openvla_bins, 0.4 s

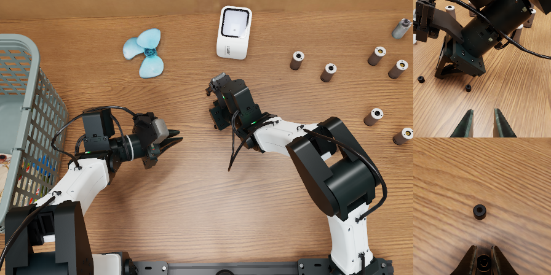R 31 -98 970, -38 -36 85, 84 -52 15, 11. L -72 -2 827, 87 -22 44, 38 86 -34, 13. Camera 902, -4 -33 -94

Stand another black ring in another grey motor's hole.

142 114 98 126 131 136 12 128 128 128 128 128 128 35
